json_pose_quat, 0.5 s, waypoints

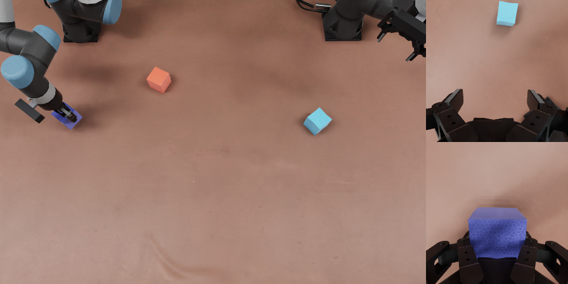R 413 -504 60, -1 0 -100, -59 -81 0, 50. L 334 517 314, 0 0 -100, -69 -72 0, 85. Camera 869 25 1047, -33 -2 -94, 0 100 -2
{"right": {"position": [0.413, -0.504, 0.060], "rotation": [0.000, -0.950, 0.312, 0.005], "gripper": 0.050}, "left": {"position": [0.334, 0.517, 0.314], "rotation": [0.002, 0.928, -0.373, 0.000], "gripper": 0.085}}

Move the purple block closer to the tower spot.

{"right": {"position": [0.414, -0.504, 0.072], "rotation": [0.000, -0.950, 0.311, 0.001], "gripper": 0.011}}
